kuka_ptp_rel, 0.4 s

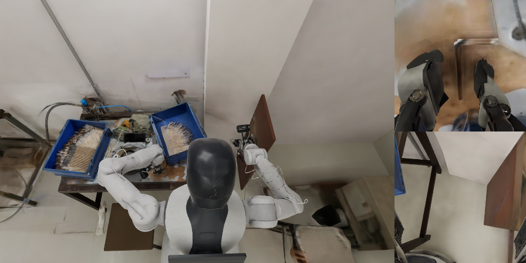R joints -66 -41 79 -134 -50 32 76, 459 -249 290, 79 10 -60, 12 -99 0, 120. L joints 3 -42 26 -93 -162 11 61, 363 296 14, -7 12 -99, 88 47 0, 28. Camera -163 40 1395, 52 -2 -85, -3 -100 1

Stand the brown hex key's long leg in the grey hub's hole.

L: PTP_REL {A1 3.50, A2 0.71, A3 -4.35, A4 0.35, A5 1.98, A6 0.65, A7 1.80}
L: GRIP(28.1)
